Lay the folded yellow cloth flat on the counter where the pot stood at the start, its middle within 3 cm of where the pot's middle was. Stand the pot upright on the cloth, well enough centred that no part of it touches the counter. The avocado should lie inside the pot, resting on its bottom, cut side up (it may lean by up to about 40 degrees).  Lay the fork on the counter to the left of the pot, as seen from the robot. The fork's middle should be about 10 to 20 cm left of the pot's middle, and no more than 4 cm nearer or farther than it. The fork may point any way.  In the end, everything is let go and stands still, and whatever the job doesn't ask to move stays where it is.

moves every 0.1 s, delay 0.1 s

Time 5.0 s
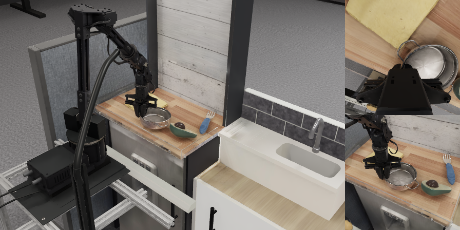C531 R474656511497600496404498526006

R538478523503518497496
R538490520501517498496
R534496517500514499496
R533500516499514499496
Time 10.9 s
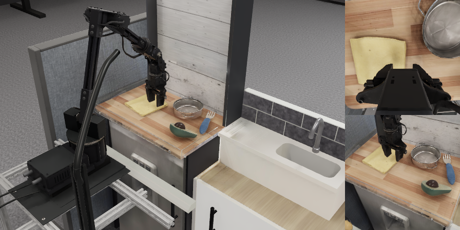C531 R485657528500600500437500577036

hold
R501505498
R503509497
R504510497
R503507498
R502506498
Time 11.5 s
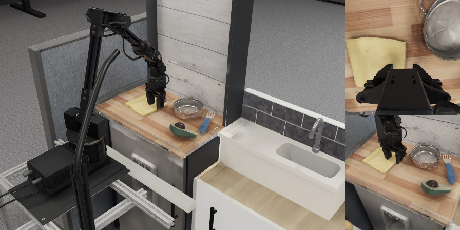C531 R485660528500600500436500577036

R502507498
R503507498
R503508498
R502506498
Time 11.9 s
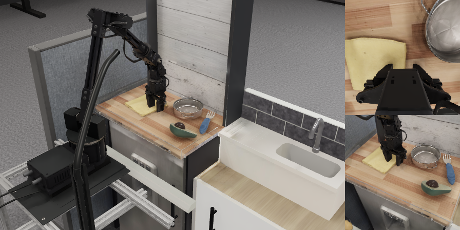C531 R485662528500600500436500577036

R503503498500500500465
R503502498500500500465
R502502497499500501478
R501503497499500501493
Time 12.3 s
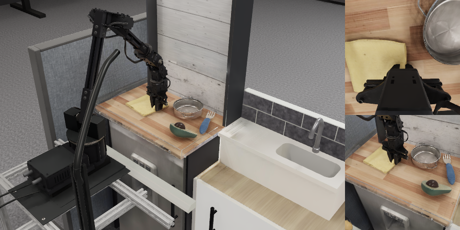C531 R486662528500600501437499578009

R501502498499500500493
R500502498499500500493
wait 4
R502491490500505500493
R504482481500509500493
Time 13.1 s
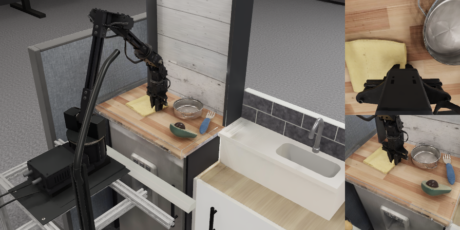C531 R486662527500600501437499578009

R503484472500514500493
R505489467500518500493
R507492466501518499493
R509493470502516498493
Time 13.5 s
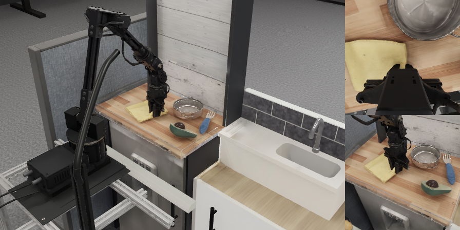C531 R485662514496600496454502589009

R509493476503514498493
R508493488503509498493
R509493492502507498493
R509494492502507498493
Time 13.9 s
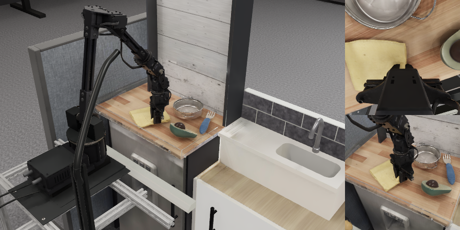C531 R486661507496600497464502593009

R510495490502507498493
R510495491502507497493
R509495493502506497493
R508495495503505498493
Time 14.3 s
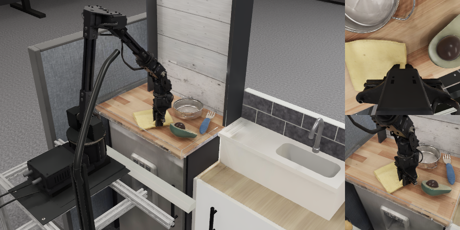C531 R488661502496600497472502596009

R508495495503505498493
R508495495502505498493
R508495496502504498493
R506494499502503498519
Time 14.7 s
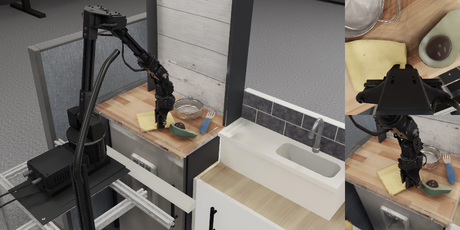C531 R490661500496600497475502597009

R504494501502502498519
R504494502502501498515
R504495502502501498500
R503495502
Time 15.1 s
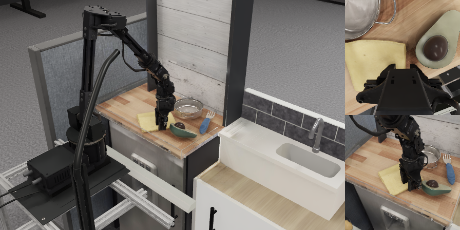C531 R490661500496600497476502597026

R504495502502501498500
R503496501
R502498501
R502498501
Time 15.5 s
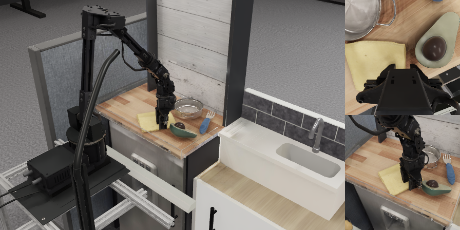C531 R491660500497600498477501597026

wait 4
R501486501
R501473503
R503473516500492500500
R506479529501485499500
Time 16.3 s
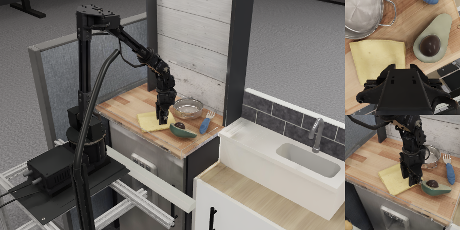C531 R491655501497600499478501597026

R503489524500486500500
R504497526499486500500
R507501531498484501500
R506503529498485501500
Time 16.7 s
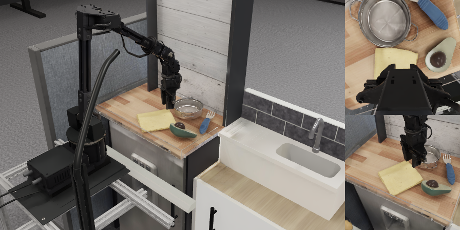C531 R496648511501600502462498593026

R505504529498485502500
R505504529498485502500
R505505528498486501500
R501506517497490501500
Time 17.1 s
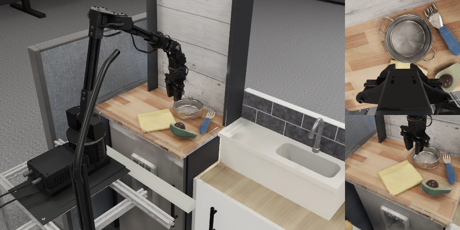C531 R501648522502600502446499584026

R500507514498492502500
R500508513498492502500
R500508512498492501500
R498508510498492502500
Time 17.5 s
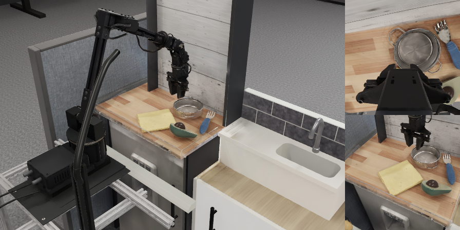C531 R503649528501600502437500578026

R498507509498494502500
R499506508498495501500
R498506508498494501500
R498506508498494501500
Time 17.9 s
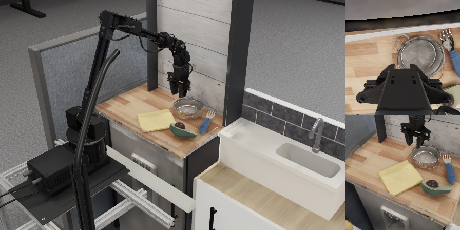C531 R504650530501600501434500575026

R498506507498495501500
R497505504498496502500
R496504502498497502500
R496503501
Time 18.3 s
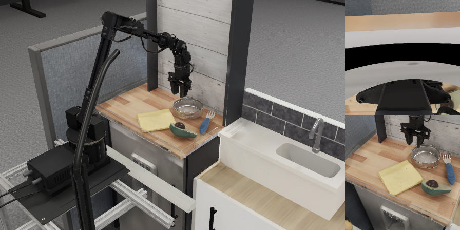C531 R505651532501600501431500572026

R496503501
R496503500
R496503500
R497502501
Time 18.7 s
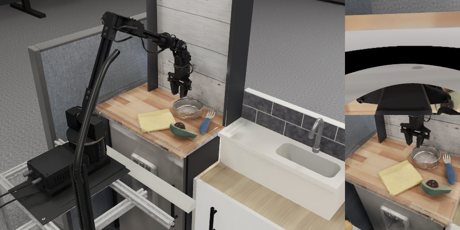C531 R505651532501600500430500572026

R498501501
hold
hold
hold
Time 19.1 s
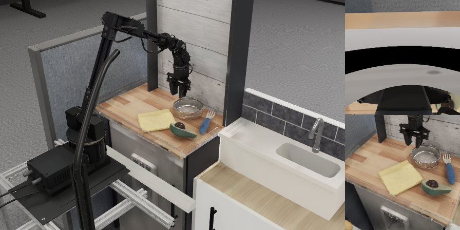C531 R504652532500600499429500571026

R499507499
R500513499
R499516499
R500512500
R499510499
R499509499
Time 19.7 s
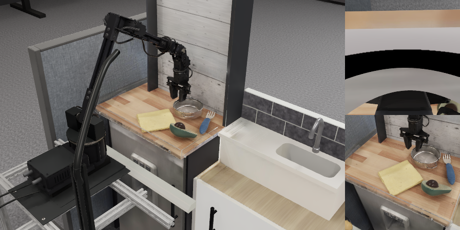C531 R504656532500600499429501571026

R499510499
R499510499
R499510499
R499509499
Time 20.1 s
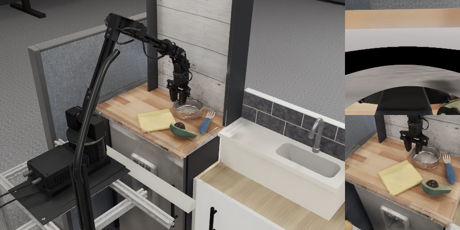C531 R504658532500600499429501571026

R500507500501501500474
R500504500501501500474
R499503500501500500486
R499503500500500500495
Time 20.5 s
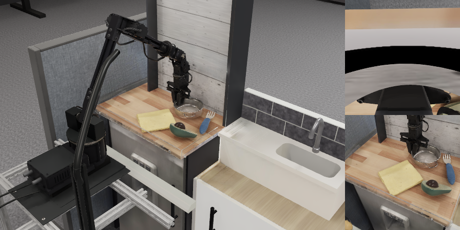C531 R504660532500600499429501570006

R499502500500500500495
R499502499500500500495
R499502500
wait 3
R500484501
R501466501
R493464496501508500495
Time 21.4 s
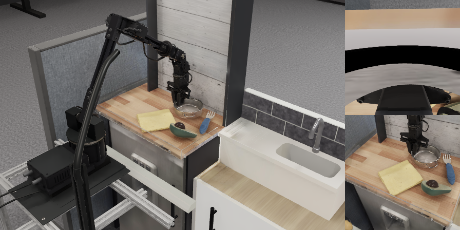C531 R504659532499600498429501570006

R484471490501515499495
R479477489501518498496
R475485489501517499496
R474490489501517499496
